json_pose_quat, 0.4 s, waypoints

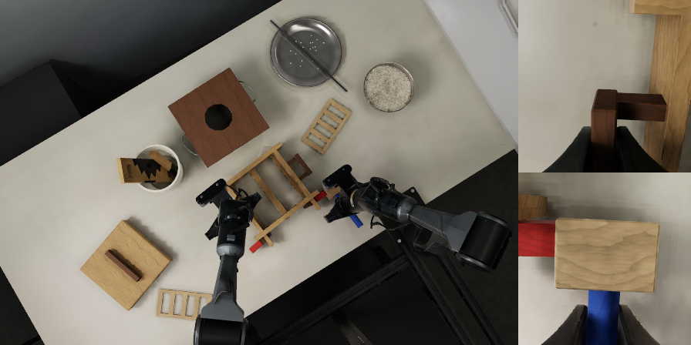R 171 -169 34, 7 13 -99, 6 -99 -12, 16. L 286 99 63, -1 7 -100, 13 -99 -7, 13. Camera 247 52 1331, 8 -5 -100, -52 -86 0
{"right": {"position": [0.171, -0.169, 0.034], "rotation": [0.063, -0.997, -0.028, -0.035], "gripper": 0.016}, "left": {"position": [0.286, 0.099, 0.063], "rotation": [0.034, -0.997, -0.067, 0.001], "gripper": 0.013}}

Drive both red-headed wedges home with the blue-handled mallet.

{"right": {"position": [0.176, -0.177, 0.043], "rotation": [0.080, -0.993, -0.074, -0.050], "gripper": 0.000}, "left": {"position": [0.274, 0.103, 0.061], "rotation": [0.001, -0.996, -0.090, 0.001], "gripper": 0.000}}
